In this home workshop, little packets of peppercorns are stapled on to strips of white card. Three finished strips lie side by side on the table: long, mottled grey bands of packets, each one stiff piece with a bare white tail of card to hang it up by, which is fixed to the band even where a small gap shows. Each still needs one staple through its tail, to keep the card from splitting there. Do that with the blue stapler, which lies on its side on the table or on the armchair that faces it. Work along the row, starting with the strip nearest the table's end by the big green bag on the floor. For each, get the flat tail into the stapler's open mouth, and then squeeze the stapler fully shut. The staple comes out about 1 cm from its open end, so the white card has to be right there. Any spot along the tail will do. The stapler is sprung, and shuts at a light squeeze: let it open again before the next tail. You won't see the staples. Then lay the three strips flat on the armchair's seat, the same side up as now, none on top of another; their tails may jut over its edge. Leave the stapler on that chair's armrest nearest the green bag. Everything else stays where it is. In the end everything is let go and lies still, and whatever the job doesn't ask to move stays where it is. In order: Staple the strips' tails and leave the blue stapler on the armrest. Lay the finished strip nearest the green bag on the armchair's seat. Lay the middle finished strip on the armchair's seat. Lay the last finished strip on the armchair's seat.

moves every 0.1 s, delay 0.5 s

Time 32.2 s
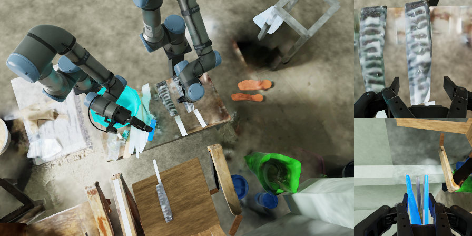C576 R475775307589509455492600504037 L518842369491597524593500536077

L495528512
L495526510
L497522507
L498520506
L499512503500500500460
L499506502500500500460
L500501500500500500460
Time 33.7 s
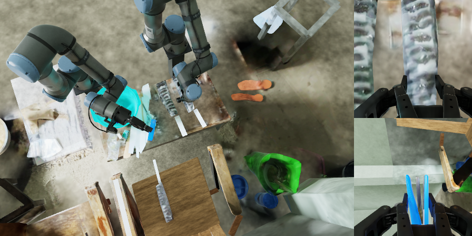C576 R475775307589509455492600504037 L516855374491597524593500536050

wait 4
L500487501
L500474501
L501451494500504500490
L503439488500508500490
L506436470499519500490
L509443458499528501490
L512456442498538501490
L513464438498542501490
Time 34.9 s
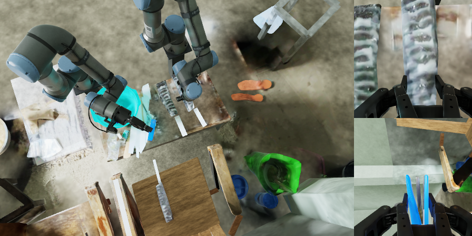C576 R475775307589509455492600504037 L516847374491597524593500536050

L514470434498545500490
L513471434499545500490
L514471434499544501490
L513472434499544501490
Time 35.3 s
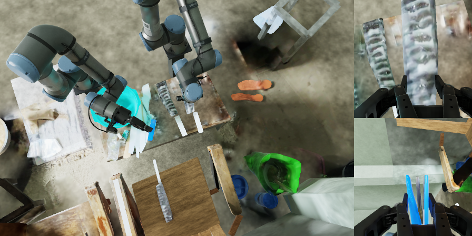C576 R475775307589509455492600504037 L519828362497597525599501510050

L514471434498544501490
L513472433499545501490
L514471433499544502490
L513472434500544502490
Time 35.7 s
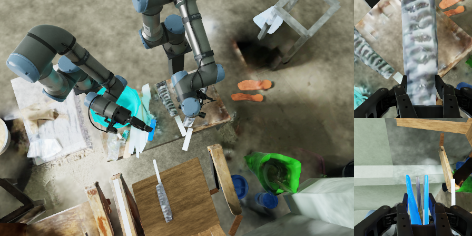C576 R475775307589509455492600504037 L524815335511597520586501449050

L513471434500544502490
L512471433500545502490
L512472433500545502490
L512472434500544502490
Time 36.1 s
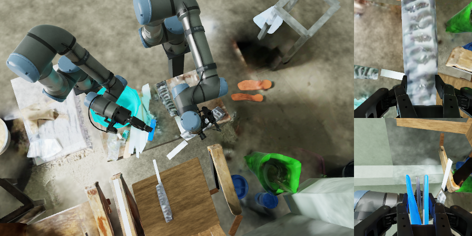C576 R475775307589509455492600504037 L530804310518598510545501411050

L496473447500540501490
L481474460500537501490
L468483485501523501490
L469491501501511501490
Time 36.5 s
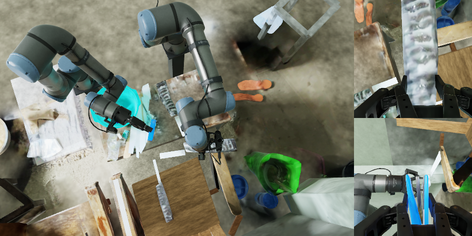C576 R475775307589509455492600504037 L534794289518598501497501400050

L480498508
L491497504
L499498500
hold
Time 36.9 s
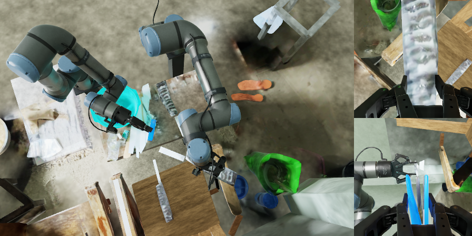C576 R475775307589509455492600504037 L531784271515599492450501414050

hold
hold
hold
hold
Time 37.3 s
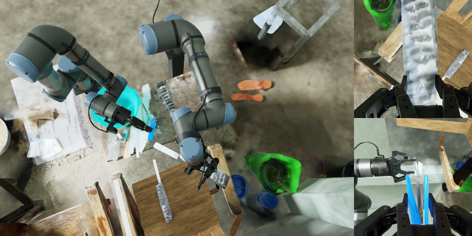C576 R475775307589509455492600504037 L525783272514599492445501417050

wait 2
L496497502
L492495505
L487495510
L486498513
L485499515
L485499515
L485499515
L486499514
L492500509
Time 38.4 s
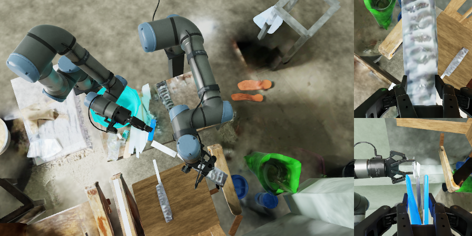C576 R475775307589509455492600504037 L522781274513599492445501417050

L497501504
hold
hold
hold
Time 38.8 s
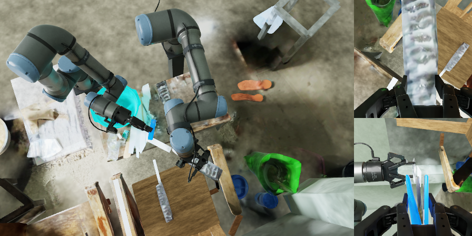C576 R475775307589509455492600504037 L516781280513599492445501417050

hold
R500500500500500500482
R500500500500500500482
R500500500500500500482
R500500500500500500490
R500500500500500500490
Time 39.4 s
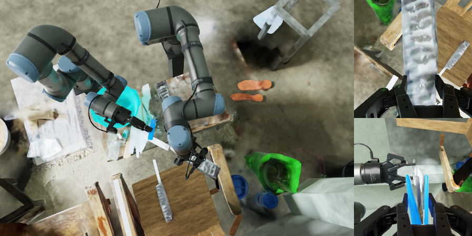C576 R475775307589509455492600504037 L515781281513599492445501417050

R500500500500500500490
hold
hold
hold
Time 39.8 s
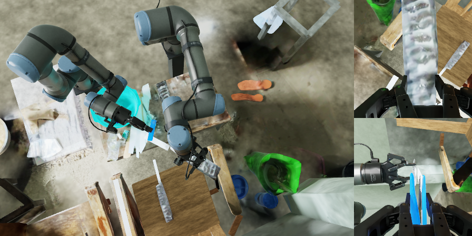C576 R475775307589509455492600504028 L515781281514599492445501417050

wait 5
R500500500500500500514
R500500500500500500508
R500500500500500500508
hold
hold
hold
hold
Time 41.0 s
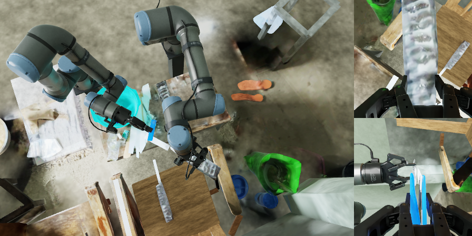C576 R475775307589509455492600504037 L515781281514599492445501417050

hold
hold
hold
hold
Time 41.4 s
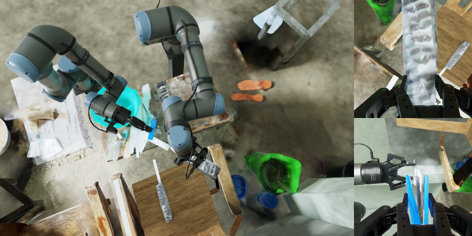C576 R475775307589509455492600504037 L515781281514599492445501417050

hold
L511501492
L523502485
L531509474500502500490
L529516469500504500490
L510536464500511500490
L492552463499517500490
L477564463499522501490
L476565463500522501490
L475565463500522501490
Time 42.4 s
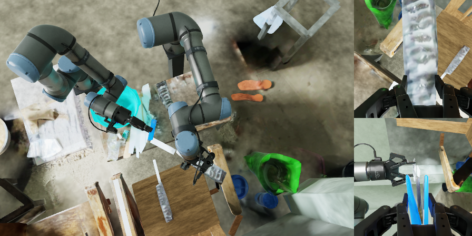C576 R475775307589509455492600504037 L523782275514599492444501417050

L475565463500522500490
L475564463499522500490
L476565464500522500490
L479568468500519501490
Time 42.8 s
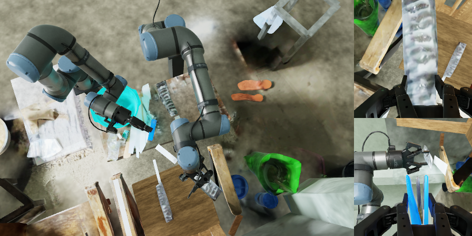C576 R475775307589509455492600504037 L521801261511599488428500431050

L481570471500517501490
L486573479499512501490
L489575484499509500490
L495574493500504500490
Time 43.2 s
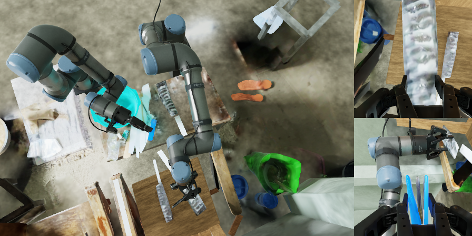C576 R475775307589509455492600504037 L511827246507599485410500457050

L497572497
L499555500
L499543501
L499528501
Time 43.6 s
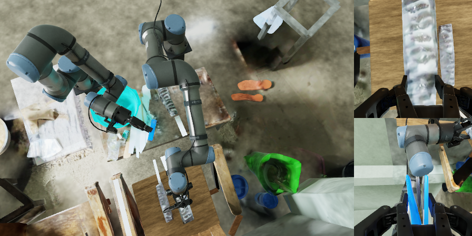C576 R475775307589509455492600504037 L506850238503599483404499472050

L498524502
L498513501500501500524
L499506501500501500524
L499501500500500500524
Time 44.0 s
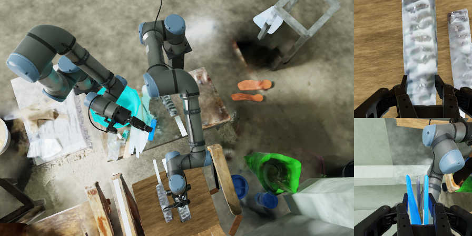C576 R475775307589509455492600504037 L505873237503599483403499474050

L499502501501500500518
L499501500500500500505
hold
hold
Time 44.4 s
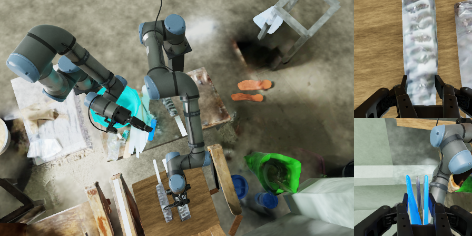C576 R475775307589509455492600504037 L505880237503599483403499475053

hold
hold
hold
hold
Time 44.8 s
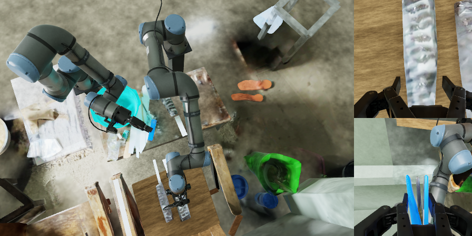C576 R475775307589509455492600504037 L505880237503599483403499475073

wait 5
L499487502
L499474504
L502455514501496500500
L506446521501492500500
L515442535500484500500
L522445543500478500500
L526448549500473500500
